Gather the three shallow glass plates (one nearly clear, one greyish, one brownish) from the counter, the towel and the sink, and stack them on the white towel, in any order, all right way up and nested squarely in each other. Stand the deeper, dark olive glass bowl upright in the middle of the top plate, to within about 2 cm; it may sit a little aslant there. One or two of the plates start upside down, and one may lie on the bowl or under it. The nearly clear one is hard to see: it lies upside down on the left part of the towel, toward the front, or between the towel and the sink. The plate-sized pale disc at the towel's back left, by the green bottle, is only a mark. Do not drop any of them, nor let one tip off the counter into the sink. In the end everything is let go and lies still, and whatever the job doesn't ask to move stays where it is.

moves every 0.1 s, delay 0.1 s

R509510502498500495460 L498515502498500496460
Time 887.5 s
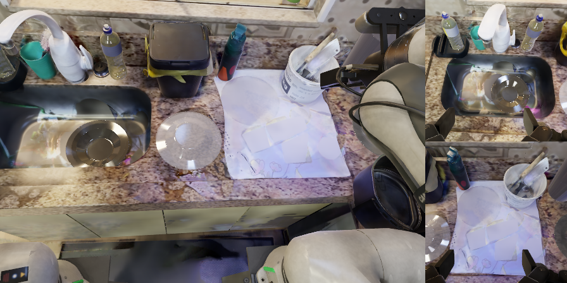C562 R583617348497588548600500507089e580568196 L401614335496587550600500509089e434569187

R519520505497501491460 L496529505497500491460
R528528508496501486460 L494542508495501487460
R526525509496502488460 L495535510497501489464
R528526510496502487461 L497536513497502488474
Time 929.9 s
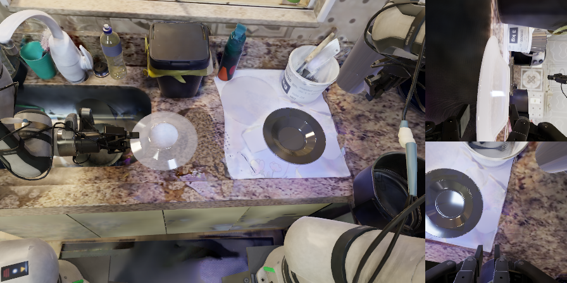C562 R625644363510599503595490530019e576540255 L462711358598513516513401502055e402586318

L499499499500500501460
L497498500500500500460
L497497500500500500467
L497499500500500501477
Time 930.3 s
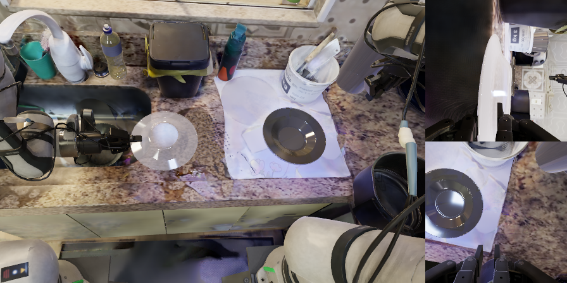C562 R625644363510599503595490530019e576540255 L463711357598513516513401502022e403586318

L497501499500500501478
L497502499500500501479
L497502499500500501479
L497502499
L498502499
L498502499
L499502499
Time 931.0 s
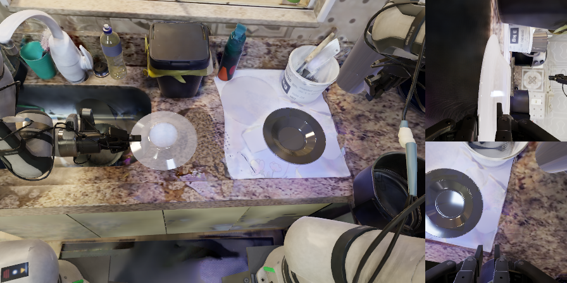C562 R625644363510599503595490530019e576540255 L463711357598513517513401502022e403583317

L499502500
L499502500
L499502500
L499502500
L499502500
L499502500
L500502500
L500502500
L500502500
L500502500
L500502500
L500502500
L500502500
L503480500499500505490
L506458501498500509490
L510437501497500513490
L515420500496500515490
L516431498497500510490
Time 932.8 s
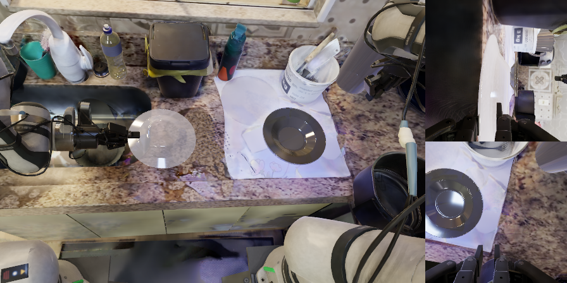C562 R625644363510599503595490530019e576540255 L462702359596525516525403503019e407573310

L521428495497499510482
L525429492496498511485
L533427491495498514487
L540424491494498518489
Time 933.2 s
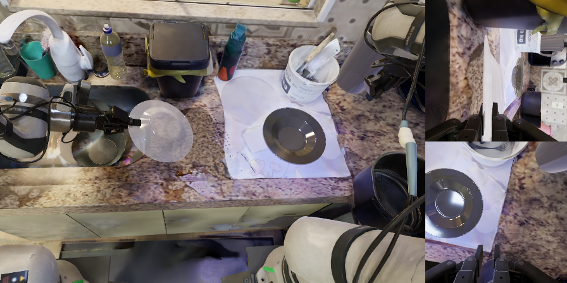C562 R625644363510599503595490530019e576540255 L466686360590540515540408504010e416555293

L534440489496499512491
L537442486495499514493
L539444483494500516494
L547440484492499518494
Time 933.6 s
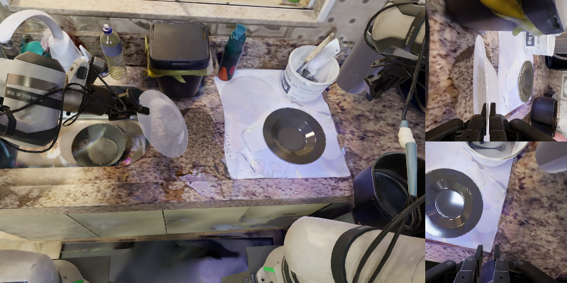C562 R625644363510599503595490530019e576540255 L473673361579560516559420508006e423544272

L543447486494500511494
L545446485493499511494
L543453484491497513494
L545456484489495517494
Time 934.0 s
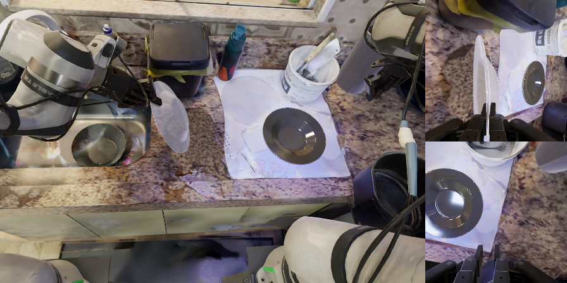C562 R625644363510599503595490530019e576540255 L482660361565575515574433512006e427541257

L551456486488493518494
L553458487487492519494
L551462488486491520494
L548467490485490521494
